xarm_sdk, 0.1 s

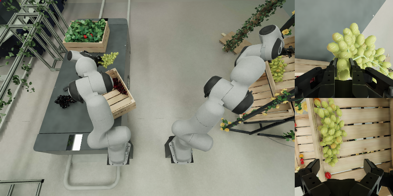R 455 -876 499, -3 -75 -66, -22 -63 74, 85. L 703 426 219, 49 -39 -78, 58 -53 63, 22. Camera -183 26 1204, 46 -1 -89, -2 -100 0
right.set_servo_cartesian([454.6, -875.7, 498.7, 131.6, -8.5, -10.0])
right.set_gripper_position(846)
left.set_servo_cartesian([702.6, 426.2, 219.0, 141.3, -1.9, 49.0])
left.set_gripper_position(219)

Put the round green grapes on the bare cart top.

right.set_servo_cartesian([459.5, -843.9, 504.2, 131.3, -8.3, -10.1])
right.set_gripper_position(847)
left.set_servo_cartesian([739.0, 435.0, 216.4, 140.6, -1.5, 54.0])
left.set_gripper_position(0)
